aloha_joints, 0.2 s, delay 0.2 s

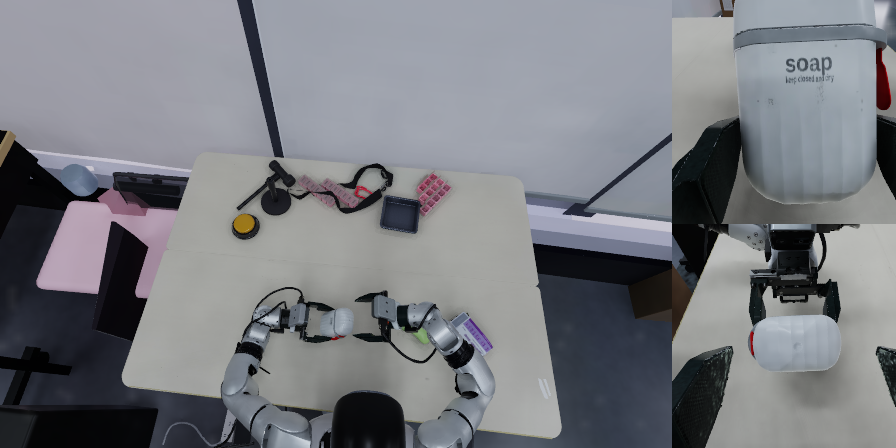R joints -53 -45 27 -14 44 47 52, 265 11 157, -1 90 -44, 100 -2 -6, 81. L joints -35 51 -41 28 -53 -22 -77, 260 79 79, -3 -99 -14, -100 2 2, 67. Camera 71 57 1116, 42 2 -91, 6 -100 0
[-0.614, 0.884, -0.722, 0.497, -0.932, -0.385, -1.347, 0.82, -0.926, -0.784, 0.476, -0.243, 0.776, 0.820, 0.910, 0.99]

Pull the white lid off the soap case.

[-0.614, 0.884, -0.722, 0.497, -0.932, -0.385, -1.347, 0.32, -0.917, -0.736, 0.510, -0.235, 0.744, 0.800, 0.884, 1.00]
